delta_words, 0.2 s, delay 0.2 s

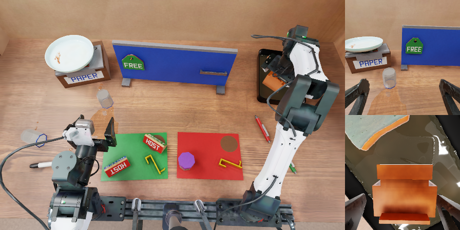R 434 732 547, 19 96 21, 72 2 -70, 95. L -231 620 292, 9 8 99, 100 -4 -9, 95. Camera 799, 1 89 45, 100 -1 0

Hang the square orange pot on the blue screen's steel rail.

R down 14 near 4 tipnear 1 tipleft 1 L right 0
